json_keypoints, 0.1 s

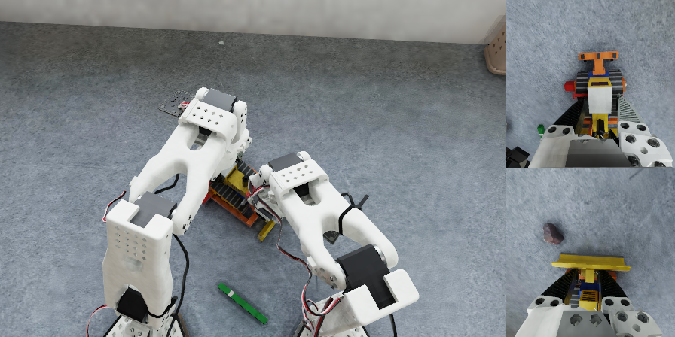R 168 -32 30, 6 3 -100, -82 58 -4, 16. L 225 29 51, -5 1 -100, 83 -56 -5, 32. Camera -2 0 553, 41 -1 -91, 3 -100 3
{"right": {"points": [160.6, -34.7, 149.6, 182.7, -41.9, 30.5, 153.4, -21.2, 29.2]}, "left": {"points": [231.2, 27.5, 170.6, 246.8, 14.5, 49.4, 203.6, 43.9, 52.0]}}

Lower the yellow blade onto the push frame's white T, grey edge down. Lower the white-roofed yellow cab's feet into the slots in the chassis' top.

{"right": {"points": [163.9, -35.8, 166.8, 183.5, -44.6, 47.3, 153.3, -23.3, 46.5]}, "left": {"points": [233.0, 29.6, 186.9, 249.4, 15.2, 65.1, 199.7, 49.3, 69.3]}}
